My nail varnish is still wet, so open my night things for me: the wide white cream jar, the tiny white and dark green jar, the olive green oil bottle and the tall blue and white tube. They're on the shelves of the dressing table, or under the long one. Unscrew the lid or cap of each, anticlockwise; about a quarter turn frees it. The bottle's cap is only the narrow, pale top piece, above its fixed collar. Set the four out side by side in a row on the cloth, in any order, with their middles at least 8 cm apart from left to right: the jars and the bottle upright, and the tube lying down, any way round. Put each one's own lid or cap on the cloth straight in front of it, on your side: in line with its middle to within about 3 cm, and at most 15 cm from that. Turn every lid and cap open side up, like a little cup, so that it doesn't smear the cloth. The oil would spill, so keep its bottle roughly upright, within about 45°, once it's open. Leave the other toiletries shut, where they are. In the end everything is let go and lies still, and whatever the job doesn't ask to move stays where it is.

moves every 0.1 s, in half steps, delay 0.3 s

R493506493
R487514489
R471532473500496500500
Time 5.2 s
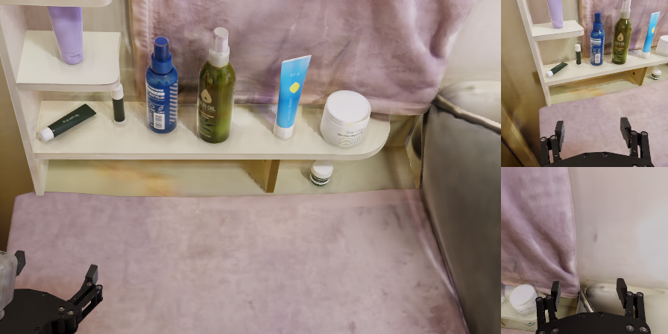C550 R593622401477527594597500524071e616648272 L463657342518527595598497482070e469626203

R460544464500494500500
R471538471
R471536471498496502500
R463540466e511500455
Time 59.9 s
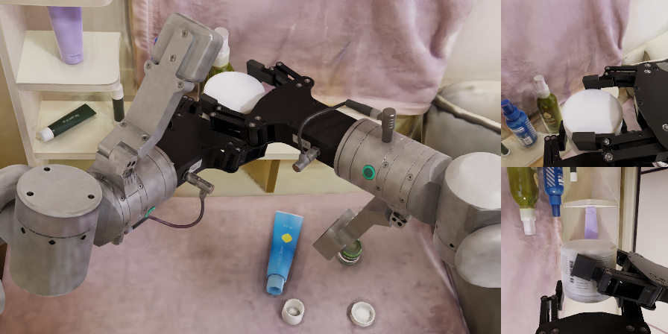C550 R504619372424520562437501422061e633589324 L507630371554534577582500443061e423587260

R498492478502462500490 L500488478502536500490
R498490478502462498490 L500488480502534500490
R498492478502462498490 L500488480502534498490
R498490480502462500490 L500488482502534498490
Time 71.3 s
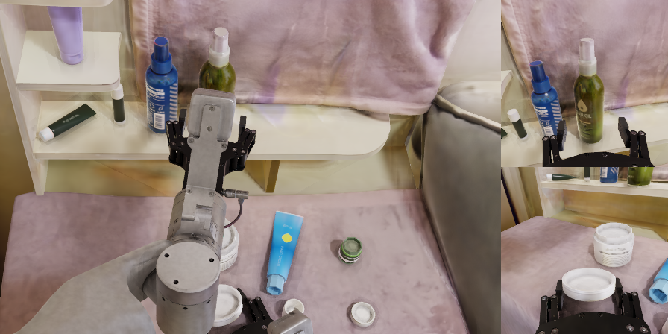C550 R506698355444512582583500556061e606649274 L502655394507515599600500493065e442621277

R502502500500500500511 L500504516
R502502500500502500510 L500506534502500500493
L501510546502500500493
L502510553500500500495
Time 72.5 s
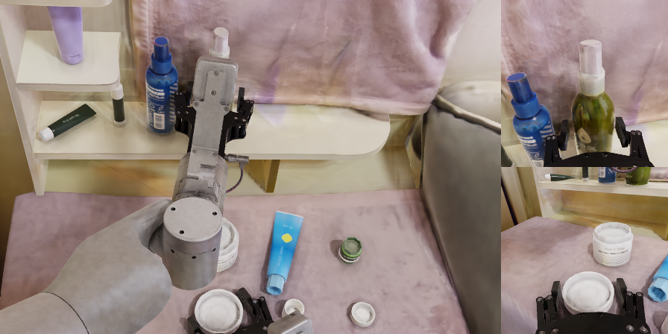C550 R507698355445512583583500555070e608648275 L502658410507515599600500493059e450624286

R513422509511492489500 L500504498500500502460
R513438511511496493500 L500504498500500500460
R513438513513496493500 L500504500
R517432514513492487500 L500504500
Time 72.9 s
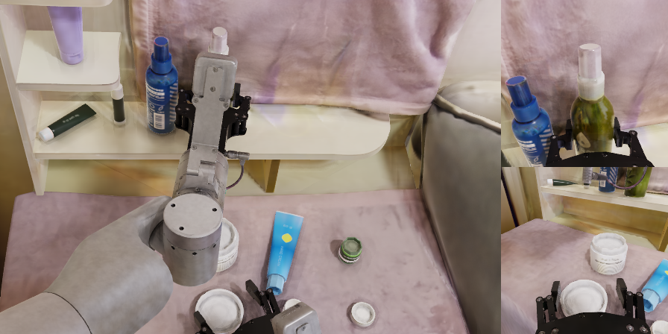C550 R510689355444514582581492557071e615647276 L503657411507515599600499493047e451625285

R520422516516492486500 L500504500
R520422516518492486500 L500502498
R520420516518492486500 L500500498
R520422516516492486500e541480512 L500498498
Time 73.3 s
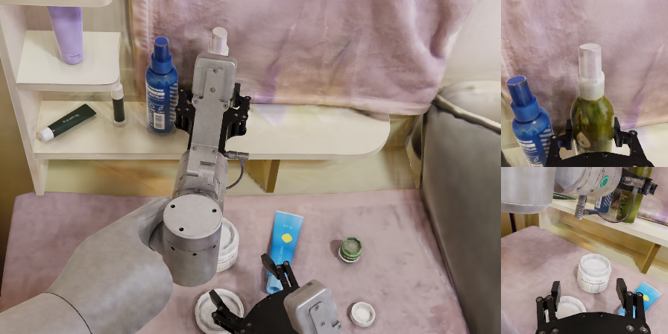C550 R513680357443513581579482559071e623645279 L502657411507514599600499493046e451625285

R518422516516490486500e541478512 L500494498
R521422514516492486500 L500490498
R522422516518492486500 L500486498
R520420516518492486500 L498482496
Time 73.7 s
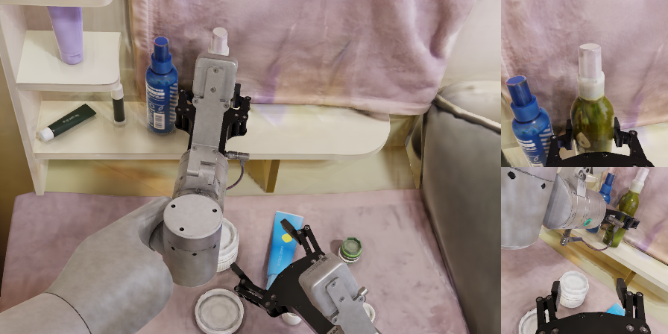C550 R519665360440512579572465560071e633640283 L503657410507515599600499493046e450625285

R522420516518492484500 L499478494
R521420514516492486500 L499480494
R520420516516492486500 L499482488
R520418516518492486500 L498482482
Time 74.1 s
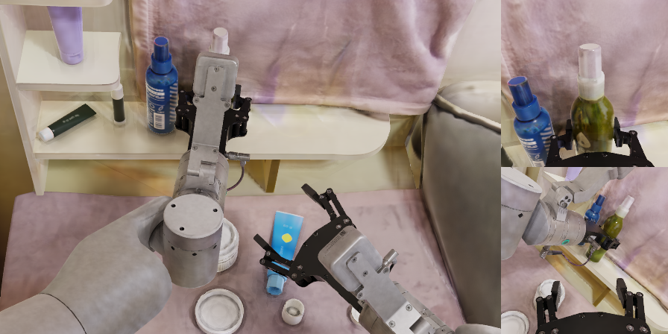C550 R524652363438512577564450559071e641634287 L503656409507516598600500493046e449624284

R513440509513494491500 L497486488
R508458505509496495500 L498486486
R504466502507494495500 L498484480
R500472502522492478500 L499484476
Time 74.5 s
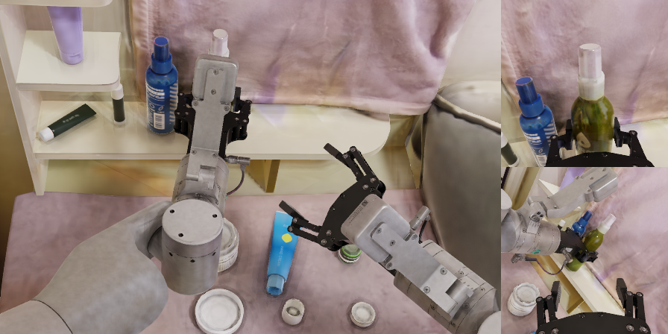C550 R528640367436511576556439556071e647627291 L502655406507516598600499493046e447623282

R496482500538492462500e506480521 L499484474
R492488495552490443500e504468535 L501484474502502500490
R492490495562488430500 L503484474502504500490
R492486497566486427500 L503484474502506500490
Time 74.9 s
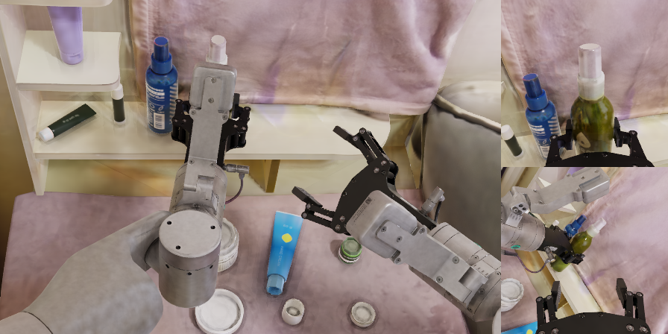C550 R530637367435511575542423547071e649622294 L502653401507516599600499493046e444622280

R494484499568484425500 L505484474502508500490
R494484499568486425500 L507482475502510500490e485494474
R494484501568486425500 L507482475502510498490e485494474
R490484499568484425500 L503482476502508498490
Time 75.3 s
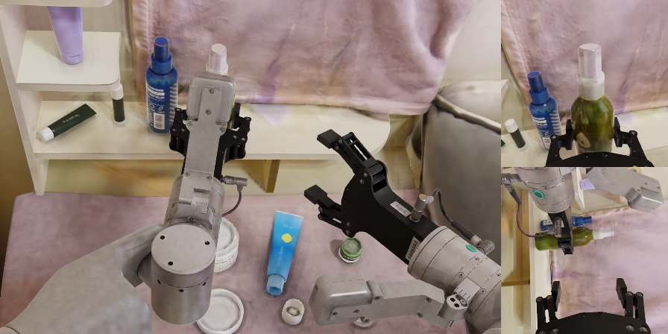C550 R529638366435512575490401506071e649612304 L502652396511516598599500489046e441620276

R492482501568486425500e470422553 L503480476504508498490
R492482501557488438500e474440537 L505478476504508498490
R492490499545490453500 L507480475502508500490
R490486499529494473500 L507482475502508500490
